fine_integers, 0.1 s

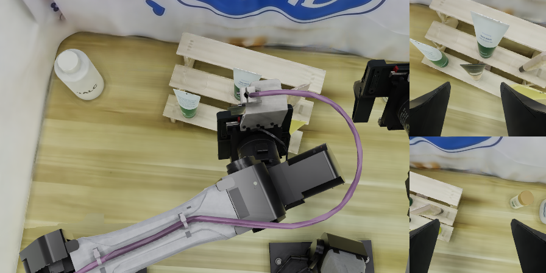R 277 -275 298, 83 0 -56, 1 -100 1, 87. L 248 -66 208, 86 9 -50, 9 -100 -3, 61. Camera 80 6 905, 20 -1 -98, -3 -100 0
27726,-27491,29752,27696,190,14764,8700,24796,-6634,20760,-26639,-999,-15278,6123

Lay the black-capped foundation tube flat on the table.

27736,-27495,29769,27689,186,14774,8700,25761,-6525,21589,-26164,-1787,-15451,6188
